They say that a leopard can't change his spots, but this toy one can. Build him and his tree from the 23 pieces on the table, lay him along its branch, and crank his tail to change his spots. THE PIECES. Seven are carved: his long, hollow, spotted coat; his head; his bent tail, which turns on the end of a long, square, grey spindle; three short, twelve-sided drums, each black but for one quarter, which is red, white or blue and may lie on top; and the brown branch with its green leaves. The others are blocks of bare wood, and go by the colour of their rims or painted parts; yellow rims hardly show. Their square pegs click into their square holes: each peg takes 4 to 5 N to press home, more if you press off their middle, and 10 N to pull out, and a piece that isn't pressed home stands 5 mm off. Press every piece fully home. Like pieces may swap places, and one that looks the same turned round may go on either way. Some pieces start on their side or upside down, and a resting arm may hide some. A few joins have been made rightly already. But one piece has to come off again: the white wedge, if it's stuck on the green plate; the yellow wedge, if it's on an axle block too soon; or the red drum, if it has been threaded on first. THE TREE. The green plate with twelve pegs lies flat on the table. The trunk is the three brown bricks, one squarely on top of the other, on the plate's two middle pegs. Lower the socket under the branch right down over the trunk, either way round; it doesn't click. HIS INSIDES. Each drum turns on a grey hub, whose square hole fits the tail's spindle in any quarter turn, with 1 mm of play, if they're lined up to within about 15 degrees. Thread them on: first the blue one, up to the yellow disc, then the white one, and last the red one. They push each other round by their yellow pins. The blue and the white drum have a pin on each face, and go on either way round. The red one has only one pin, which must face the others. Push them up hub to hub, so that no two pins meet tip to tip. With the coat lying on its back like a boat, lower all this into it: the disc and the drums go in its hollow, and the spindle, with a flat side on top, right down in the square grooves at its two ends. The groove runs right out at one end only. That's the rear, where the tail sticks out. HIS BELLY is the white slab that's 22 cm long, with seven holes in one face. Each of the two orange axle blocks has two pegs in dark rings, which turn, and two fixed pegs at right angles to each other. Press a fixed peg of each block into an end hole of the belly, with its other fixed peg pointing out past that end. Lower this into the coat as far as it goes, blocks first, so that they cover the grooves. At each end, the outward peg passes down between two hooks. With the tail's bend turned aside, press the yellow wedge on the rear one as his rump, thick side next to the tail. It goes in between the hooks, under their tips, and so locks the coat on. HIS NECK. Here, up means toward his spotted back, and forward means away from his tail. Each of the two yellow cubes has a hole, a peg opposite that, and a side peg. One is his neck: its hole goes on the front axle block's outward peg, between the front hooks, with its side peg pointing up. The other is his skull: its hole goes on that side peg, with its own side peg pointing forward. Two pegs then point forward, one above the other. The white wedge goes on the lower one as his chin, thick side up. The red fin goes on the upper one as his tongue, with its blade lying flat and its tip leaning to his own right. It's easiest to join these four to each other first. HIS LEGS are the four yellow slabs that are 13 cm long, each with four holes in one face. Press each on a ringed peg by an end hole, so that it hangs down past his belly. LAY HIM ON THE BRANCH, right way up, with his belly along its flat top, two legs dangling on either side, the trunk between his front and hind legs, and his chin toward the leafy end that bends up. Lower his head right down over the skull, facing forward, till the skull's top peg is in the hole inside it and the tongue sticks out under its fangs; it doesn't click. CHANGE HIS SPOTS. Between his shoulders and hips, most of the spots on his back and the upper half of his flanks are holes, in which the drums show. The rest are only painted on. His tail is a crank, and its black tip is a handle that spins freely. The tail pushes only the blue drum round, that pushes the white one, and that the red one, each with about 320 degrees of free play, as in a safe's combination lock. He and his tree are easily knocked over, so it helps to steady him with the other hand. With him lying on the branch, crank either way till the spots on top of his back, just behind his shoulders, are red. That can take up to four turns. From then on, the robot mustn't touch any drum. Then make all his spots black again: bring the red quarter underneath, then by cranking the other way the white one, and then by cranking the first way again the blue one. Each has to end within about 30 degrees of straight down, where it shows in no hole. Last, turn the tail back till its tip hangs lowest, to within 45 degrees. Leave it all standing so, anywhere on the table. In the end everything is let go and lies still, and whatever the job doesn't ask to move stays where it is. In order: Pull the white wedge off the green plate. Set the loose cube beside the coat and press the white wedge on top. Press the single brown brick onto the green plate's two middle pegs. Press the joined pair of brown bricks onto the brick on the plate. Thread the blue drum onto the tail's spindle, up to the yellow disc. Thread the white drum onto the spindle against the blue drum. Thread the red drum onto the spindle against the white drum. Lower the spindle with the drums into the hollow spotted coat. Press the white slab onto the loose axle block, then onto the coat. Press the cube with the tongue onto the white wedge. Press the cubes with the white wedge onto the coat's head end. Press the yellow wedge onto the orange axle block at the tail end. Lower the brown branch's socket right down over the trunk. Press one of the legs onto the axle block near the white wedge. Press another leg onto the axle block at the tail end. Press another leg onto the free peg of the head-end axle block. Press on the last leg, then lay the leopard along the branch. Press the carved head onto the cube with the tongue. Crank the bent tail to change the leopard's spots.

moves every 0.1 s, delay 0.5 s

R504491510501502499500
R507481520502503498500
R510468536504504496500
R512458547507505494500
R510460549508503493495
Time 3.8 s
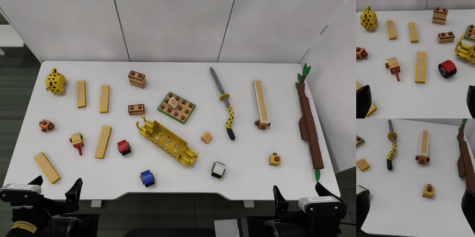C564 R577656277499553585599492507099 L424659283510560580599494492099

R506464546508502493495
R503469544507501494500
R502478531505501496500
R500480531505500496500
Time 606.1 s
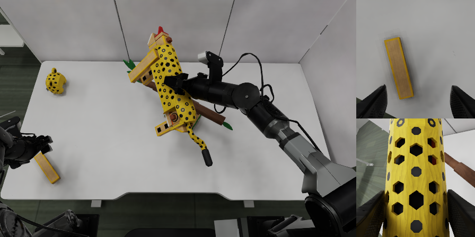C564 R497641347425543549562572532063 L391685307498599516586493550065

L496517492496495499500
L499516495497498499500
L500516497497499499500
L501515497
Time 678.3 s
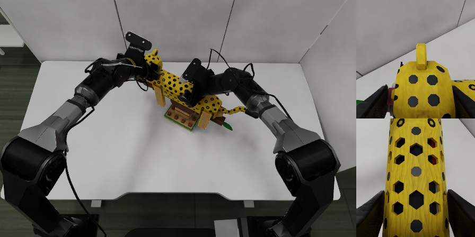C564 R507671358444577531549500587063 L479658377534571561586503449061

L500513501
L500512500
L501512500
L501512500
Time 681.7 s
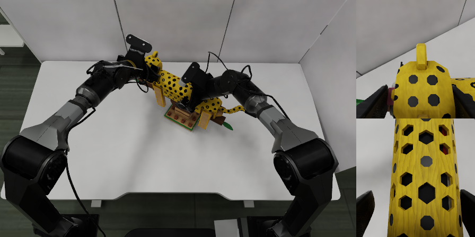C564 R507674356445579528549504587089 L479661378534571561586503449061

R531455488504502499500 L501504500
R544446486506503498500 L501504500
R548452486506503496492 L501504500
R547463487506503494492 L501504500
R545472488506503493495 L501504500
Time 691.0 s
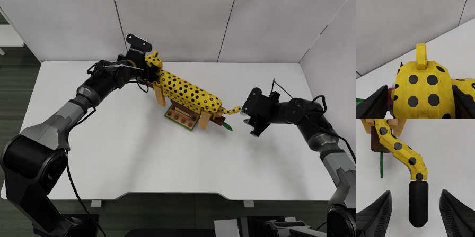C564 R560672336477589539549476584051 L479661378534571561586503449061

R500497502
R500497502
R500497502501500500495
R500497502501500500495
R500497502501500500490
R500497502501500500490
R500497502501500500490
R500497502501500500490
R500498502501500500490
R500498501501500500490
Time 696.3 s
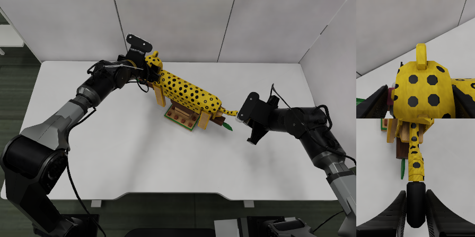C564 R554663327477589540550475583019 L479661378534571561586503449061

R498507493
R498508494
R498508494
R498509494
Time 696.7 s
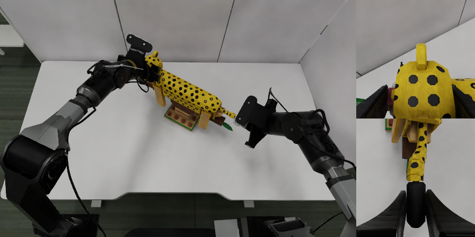C564 R552664325477589540550475583019 L479661378534571561586503449061

R499508495
R499509496
R499509497
R500510497
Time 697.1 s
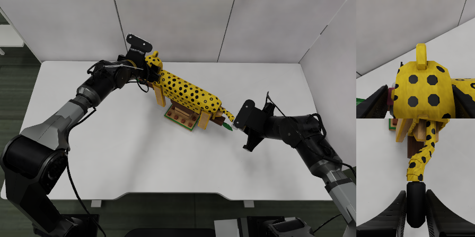C564 R551666323477589540550476583019 L479661378534571561586503449061

R500508497
R500509497
R501510498
R501511498
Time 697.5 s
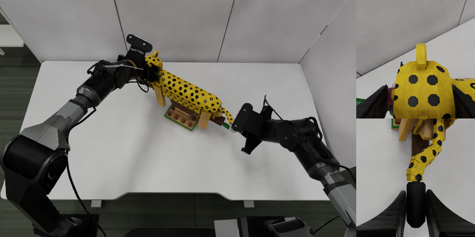C564 R551668322477589540550476583019 L479661378534571561586503449061

R501509499
R501510500
R501511500
R501512501
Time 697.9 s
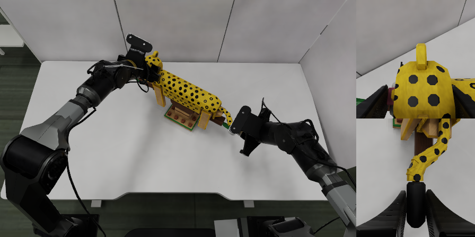C564 R550670321477589540549476583019 L479661378534571561586503449061

R502511501
R502511501
R503512502
R503513503
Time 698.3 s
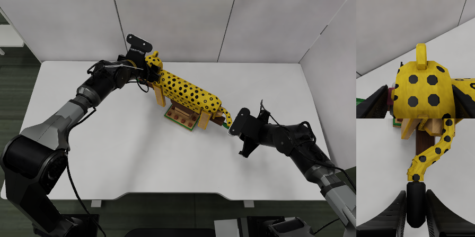C564 R550673321477589540550475583019 L480661378534571561586503449061

R503511502
R503510503
R503510504
R504511505
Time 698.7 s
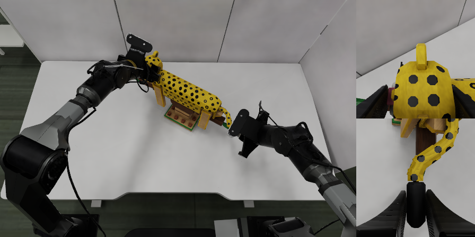C564 R550675322477588541549474583019 L479661378534571561586503449061

R503510504
R504508504
R504508505
R505508506
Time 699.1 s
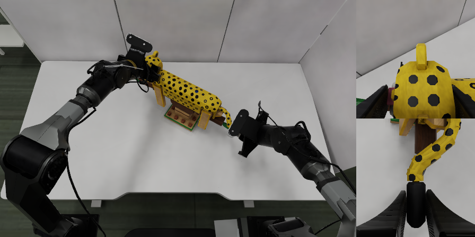C564 R551677323477589540549475583019 L479661378534571561586503449061

R504507505
R504506506
R505505507
R506504507
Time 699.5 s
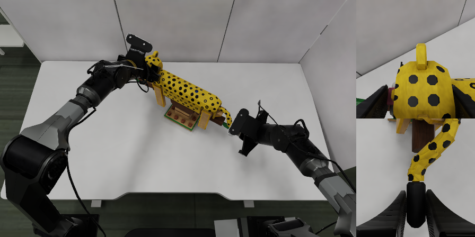C564 R552679324477589540549475583019 L479661378534571561586503449061

R505503506
R505503506
R505502507
R506502508
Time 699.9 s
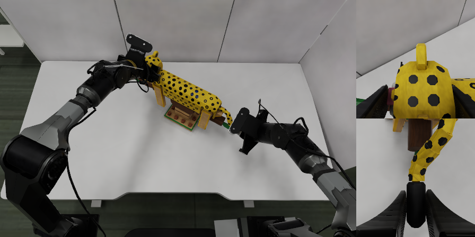C564 R553681326477589540549475583019 L479661378534571561586503449061

R505502507
R505501507
R505499507
R506499508
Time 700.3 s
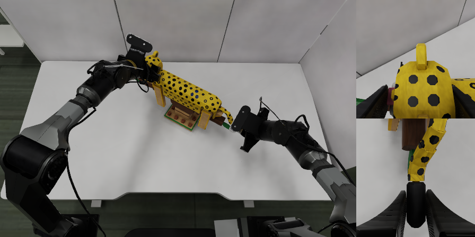C564 R554681328477589540549475583019 L479661378534571561586503449061

R504499506
R504498505
R504497505
R504497505
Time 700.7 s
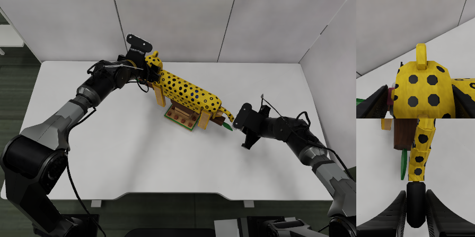C564 R556681330477589540549475583019 L479661378534571561586503449061

R504497504
R504496504
R504495504
R504495505
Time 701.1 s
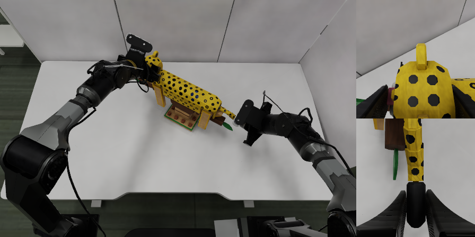C564 R557681333477589540549475583019 L479661378534571561586503449061

R503495504
R503495503
R503493502
R503492503
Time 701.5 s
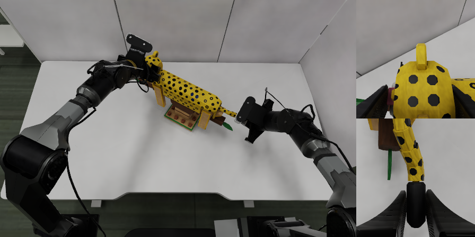C564 R558679334477589540549475583019 L479661378534571561586503449061

R503493503
R503493502
R502492501
R502491501
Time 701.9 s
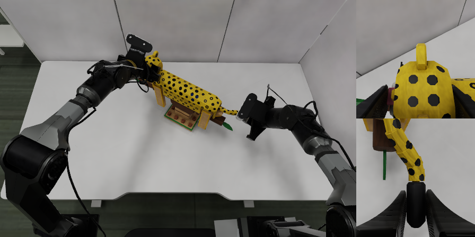C564 R559678336477589540549475583019 L479661378534571561586503449061

R502492500
R501492499
R500491498
R500490498
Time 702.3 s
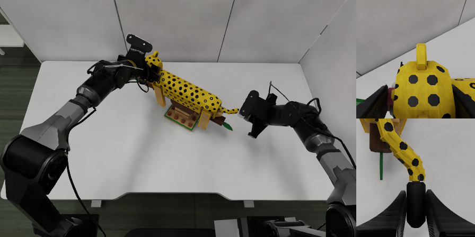C564 R559675337477589540549475583019 L479661378534571561586503449061

R500490498
R500490497
R499489496
R499488495
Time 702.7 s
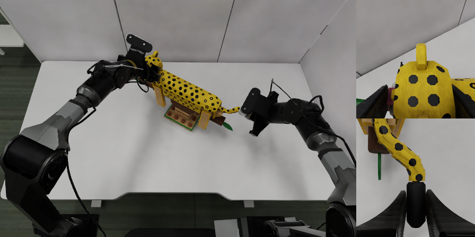C564 R560674337477589540549475584019 L479661378534571561586503449061

R499489495
R499490494
R498490494
R497489493
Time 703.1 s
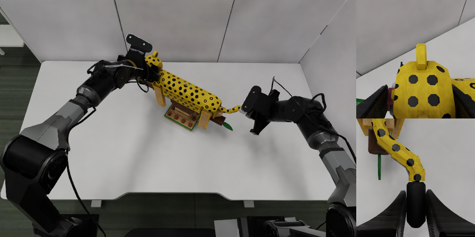C564 R560671337477589539549476584019 L479661378534571561586503449061

R498490493
R497491492
R497492492
R496492491
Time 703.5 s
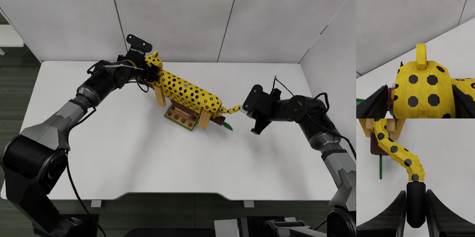C564 R560669337477589540550476583019 L479661378534571561586503449061

R497493492
R496493491
R495494490
R495494489
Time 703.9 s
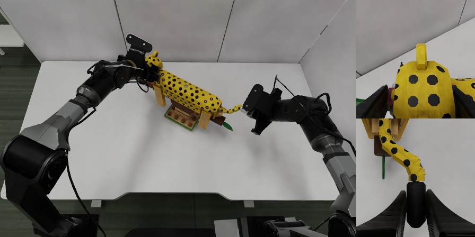C564 R559667335477589540550475583019 L479661378534571561586503449061

R496496490
R495497489
R495498488
R494499487
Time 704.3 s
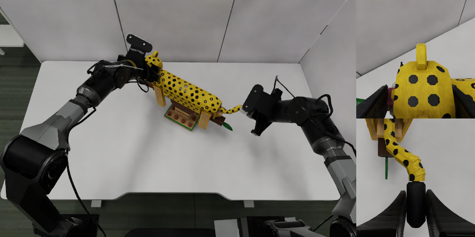C564 R558665334477589540550475583019 L479661378534571561586503449061

R495500489
R495501489
R494502488
R494503487
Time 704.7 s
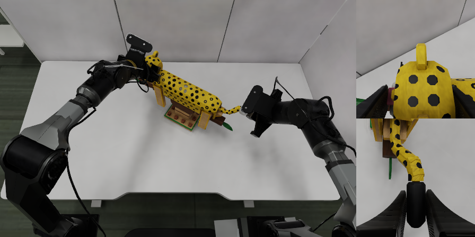C564 R557663332477588541550474583019 L479661378534571561586503449061

R495503488
R495504489
R495505489
R495505489
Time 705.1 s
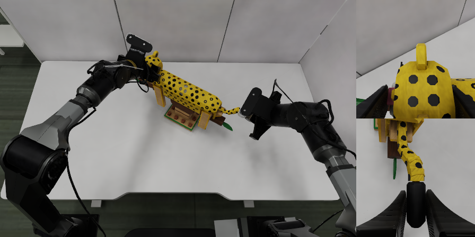C564 R556663330478588541550474583019 L479661378534571561586503449061

R496505491
R496506491
R496507491
R496508491
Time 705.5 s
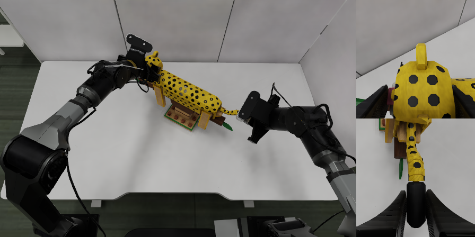C564 R554663328477588541550475583019 L479661378534571561586503449061

R497507493
R497508493
R497508494
R497509493
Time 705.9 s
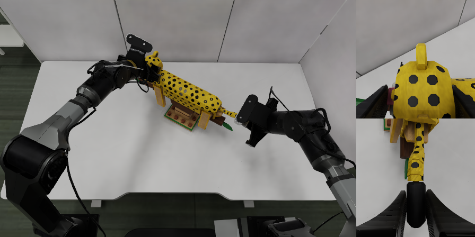C564 R553664325477589540550475583019 L479661378534571561586503449061

R498508494
R499509495
R499509496
R499510495
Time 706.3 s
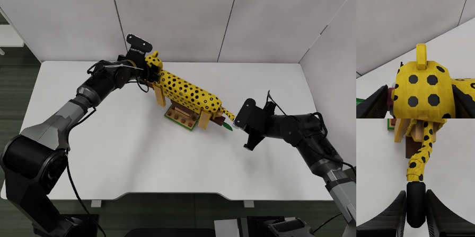C564 R552665324477589540550476583019 L479661378534571561586503449061

R500509496
R500509497
R500509498
R500510498
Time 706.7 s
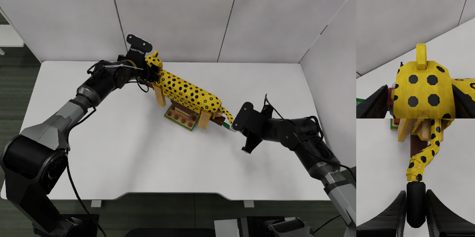C564 R551668322477589540550476583019 L479661378534571561586503449061

R501510498
R501510499
R501511499
R501512500
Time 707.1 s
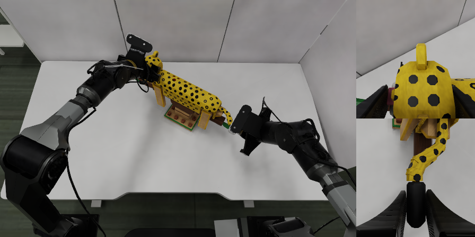C564 R550670321477589540550476583019 L479661378534571561586503449061

R501511500
R502511501
R502512501
R502511501
